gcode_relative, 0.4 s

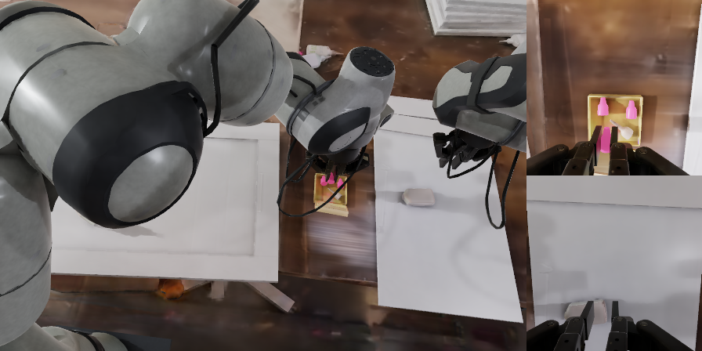R 488 -377 111, 0 0 -100, 1 -100 0, 23. L 445 -129 66, -2 -3 -100, 2 -100 3, 13. Camera 2 11 865, 47 1 -88, 11 -99 4

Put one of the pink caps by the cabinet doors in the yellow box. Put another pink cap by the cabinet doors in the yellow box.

T1 G91 G1 X-0.8 Y-0.2 Z-0.1 A0.0 B0.0 C0.0 S23.2
T2 G91 G1 X-0.6 Y-5.6 Z-12.1 A-0.3 B0.3 C-0.9 S0.1
